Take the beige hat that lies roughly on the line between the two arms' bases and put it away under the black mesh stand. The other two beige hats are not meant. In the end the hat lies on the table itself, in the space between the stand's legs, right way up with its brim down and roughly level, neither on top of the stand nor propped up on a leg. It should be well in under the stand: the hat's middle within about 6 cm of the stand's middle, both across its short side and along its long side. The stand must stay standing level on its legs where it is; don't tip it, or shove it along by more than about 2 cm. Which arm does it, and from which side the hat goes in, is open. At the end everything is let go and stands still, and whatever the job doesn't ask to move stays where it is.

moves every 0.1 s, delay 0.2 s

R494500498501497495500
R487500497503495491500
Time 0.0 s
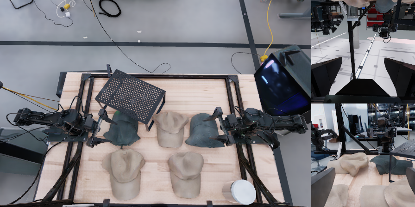C565 R558706314402498481481504598080 L453708310597500474526499597080

R482497494504492488493
R479499493505491486493
R478500494505491485492
R478500494505491484500
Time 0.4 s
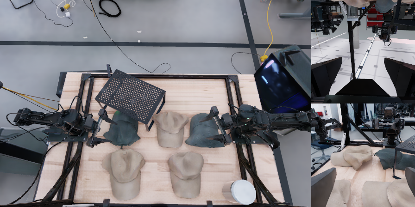C565 R552705312405515472473503596074 L453708310597500474526500597080

R479502495506491484494
R479503494507491485500
R479504494508490485495
R479505494508491485500
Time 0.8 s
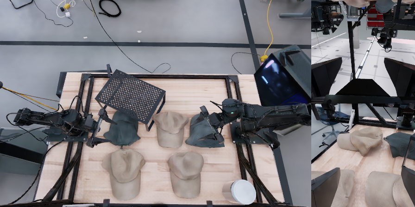C565 R543707309415539463461503592067 L453708310597500474526500597080

R479506495508491486494
R479508495508491486500
R478510495509491486494
R479511494509490486500
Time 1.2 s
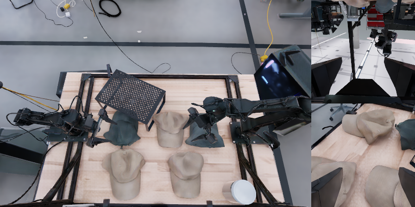C565 R535709307430559459450502587060 L453708310597500474526500597080

R479513495510491487495
R479515495510491487500
R479518495511490488494
R479518495511490488500
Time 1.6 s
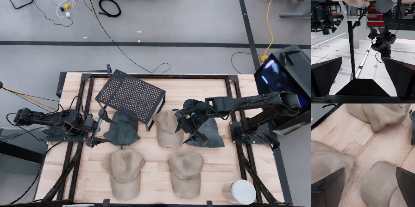C565 R526714304449576459439501579054 L453708310597500474526500597080

R479519496511491488500
R478520496511491488500
R478521496512491489500
R481520496512491490500
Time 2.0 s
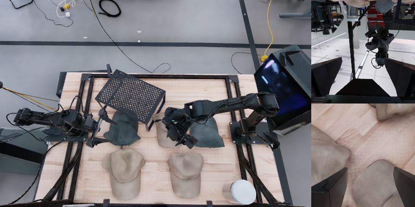C565 R518722302468588466429501570050 L453708310597500474526500597080

R488513498508494494500
R490511498506495495500
R490511499506496495500
R491510499506496496500
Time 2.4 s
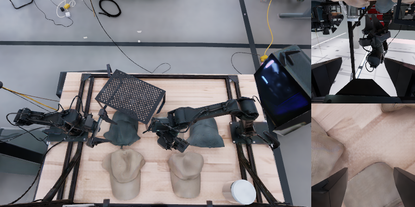C565 R512728301480595475422500563050 L453708310597500474526500597080

R493508499505497497500
R495504499503498498500
R496503500502499498500
R496504500502498498500
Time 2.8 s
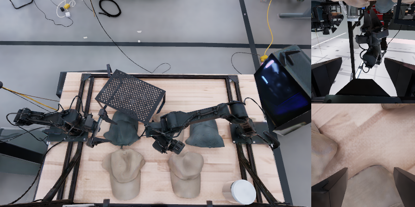C565 R509732300486597480419500559050 L453708310597500474526500597080

R496505500502498498500
R497504500502498499500
R497503500502499499500
R497504500502499498500
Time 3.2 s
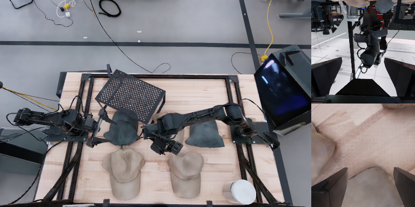C565 R507733300488598482418501557050 L453708310597500474526500597080

R497503500502499499500
R498501501
hold
hold
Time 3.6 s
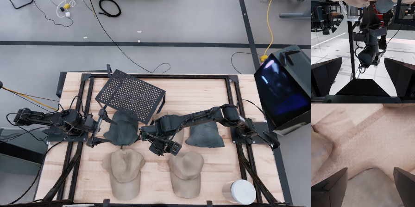C565 R506734300490598485417500556050 L453708310597500474526500597080

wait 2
R500514500
R499527500
R499535500
R499537500
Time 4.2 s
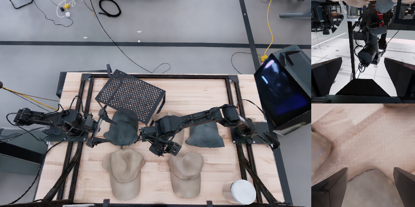C565 R506739300490598485417500556050 L453708310597500474526500597080

R500523500
R502517502
R502517504
R508514512501500499500
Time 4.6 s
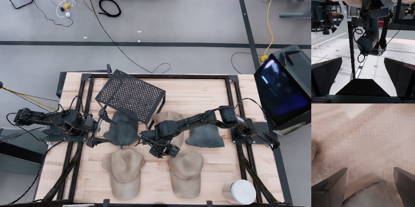C565 R507750300490598485417500556050 L453708310597500474526500597080

R513505519502500498500
R516500523503500498500
R516500523
R517501523502500499500
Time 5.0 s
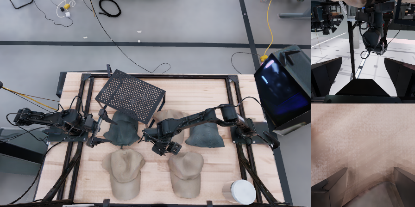C565 R511753306492599487417501556050 L453708310597500474526500597080

R516500523502500499500
R515500521503500498500
R515500520
R503497501500501501500
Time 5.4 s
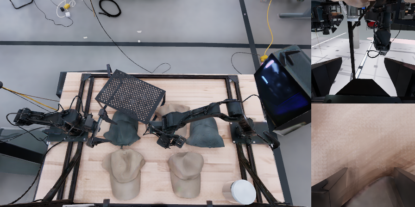C565 R517753315494599489417501556050 L453708310597500474526500597080

R491494482497501502500
R496483488491502506500
R508475507487503509500
R517476521487504509500
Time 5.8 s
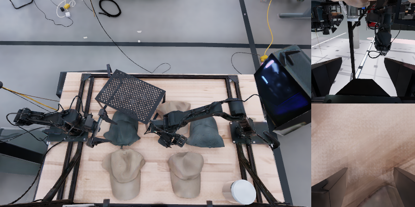C565 R517750312491598485418500557050 L453708310597500474526500597080

R519480523489503507500
R521483524490503506500
R521486526490502507500
R521489527490502507500
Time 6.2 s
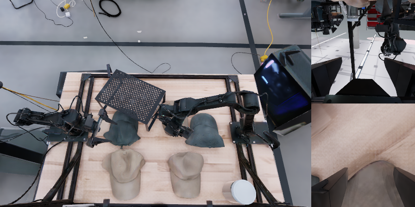C565 R524741322479593470421501561050 L453708310597500474526500597080

R521491528490502507500
R514494517494501504500
R514496517495501504500
R518496522493501505500
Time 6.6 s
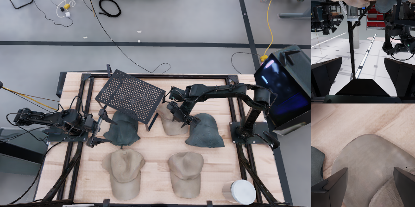C565 R531737333470586460422502563050 L453708310597500474526500597080

R522496530491501506500
R513497518494500504500
R513498518494501504500
R517499523493501505500
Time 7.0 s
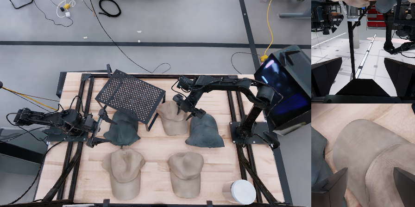C565 R538736342463580452423502563050 L453708310597500474526500597080

R521498530492501506500
R514499517495500503500
R512498516495500503500
R513499518494501504500
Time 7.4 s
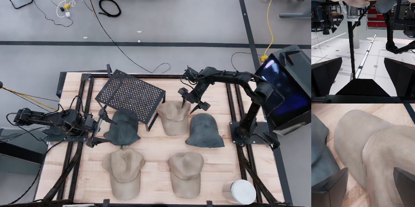C565 R544735351458573446423504564050 L453708310597500474526500597080

R514499521494501505500
R511500516495500503500
R507500509497500502500
R506500507498500501500
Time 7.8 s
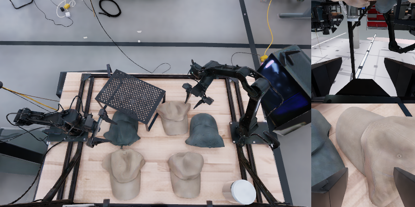C565 R549735358454566441424504565050 L453708310597500474526500597080

R505499508498500501500
R505499509498501502500
R504499507
R504500505498500501500
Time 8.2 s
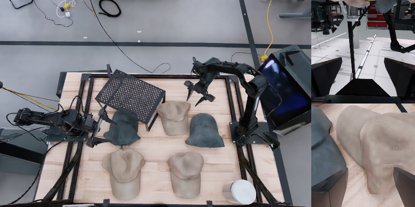C565 R551735361452564440424504565050 L453708310597500474526500597080

R503500505
R503500504498500501500
R502500504
R503499504
